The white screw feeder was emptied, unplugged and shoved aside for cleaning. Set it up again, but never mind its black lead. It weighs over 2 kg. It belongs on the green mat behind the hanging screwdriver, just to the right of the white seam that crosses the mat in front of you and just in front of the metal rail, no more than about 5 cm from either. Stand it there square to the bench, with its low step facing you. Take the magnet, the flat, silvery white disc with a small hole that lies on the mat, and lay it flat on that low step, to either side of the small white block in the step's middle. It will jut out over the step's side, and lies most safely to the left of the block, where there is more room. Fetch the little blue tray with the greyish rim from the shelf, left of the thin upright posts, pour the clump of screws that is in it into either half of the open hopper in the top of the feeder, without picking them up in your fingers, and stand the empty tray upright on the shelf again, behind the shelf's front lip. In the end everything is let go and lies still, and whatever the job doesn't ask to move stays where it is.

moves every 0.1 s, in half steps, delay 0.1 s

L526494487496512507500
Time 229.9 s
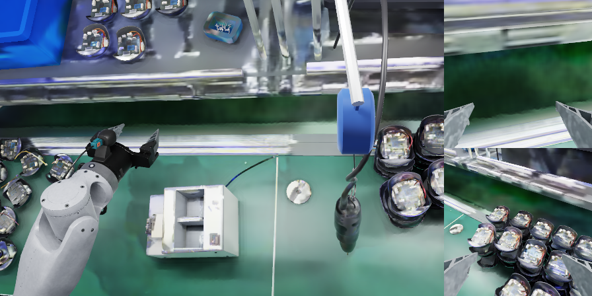C567 R575672271466556576591498542082e548630163 L406704334519557580597501477083e356690219

L553488472494524514500
L547484480497520511500
L547486478494520511500e466468546
L558484471494524514500e442442570
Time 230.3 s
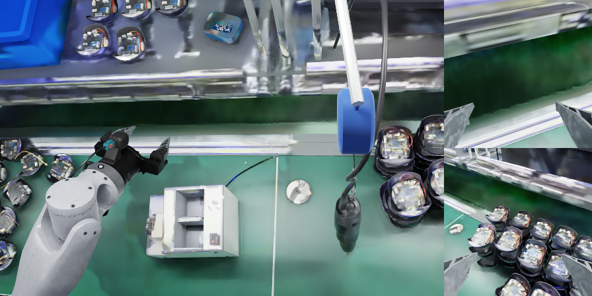C567 R575672271466556576591498542082e548630163 L416703329525563573593506463083e354688225

L540484482498520515500
L542486480497520514500
L556484472494524514500
L542484480497520514500e477444566
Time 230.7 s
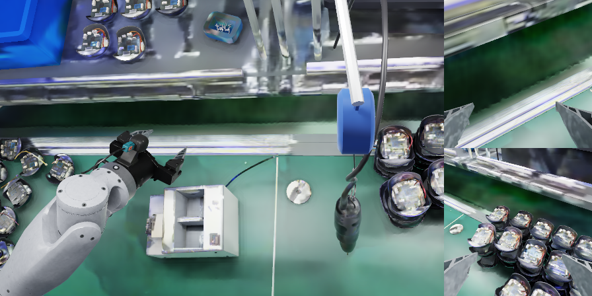C567 R575672271466556576591498542082e548630163 L427701323530569566584513448083e347678237

L542484483498520515500e483440570
L553484475495526515500
L540482484498520513500
L540484484498518513500e508442567
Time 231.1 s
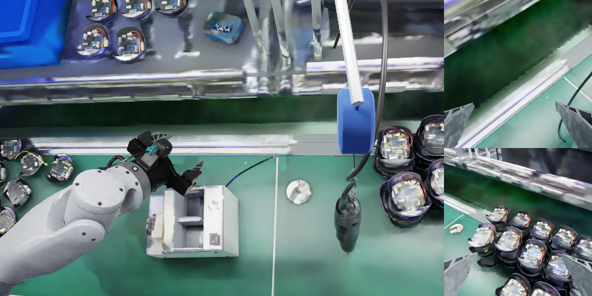C567 R575672271466556576591498542082e548630163 L435699318533574559575518436083e345668250

L555486474494524517500
L539484486498520513500
L546482485498520513500
L555488474494524517500e538420573
